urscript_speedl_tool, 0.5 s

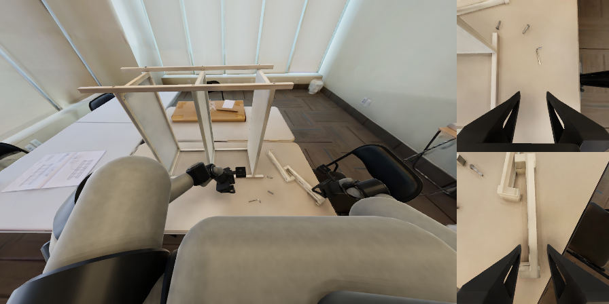R 460 610 332, -22 88 43, 89 0 45, 45. L 20 555 309, 51 86 0, 0 0 -100, 47. Base. Camera 678, 0 71 70, 100 0 0

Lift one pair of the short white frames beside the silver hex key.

speedl(in_tool([-0.040, 0.002, 0.069, 0.00, 0.00, 0.00]), a=5) # right
rq_move(125) # right
speedl(in_tool([0.000, 0.000, 0.000, 0.00, 0.00, 0.00]), a=5) # left
rq_move(123) # left
set_base([0.000, 0.000, 0.000])
